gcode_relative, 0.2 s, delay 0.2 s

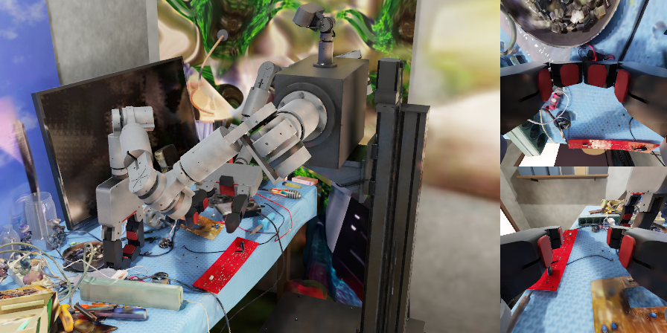R 298 135 94, -7 96 -27, 100 7 0, 106. L 485 315 -7, 1 0 -100, 0 -100 0, 0. Camera -420 1593 866, 35 -87 -34, -93 -37 0

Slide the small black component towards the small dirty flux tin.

T1 G91 G1 X0.0 Y0.0 Z0.0 A0.0 B0.0 C0.0 S105.9
T2 G91 G1 X-0.4 Y0.1 Z-2.0
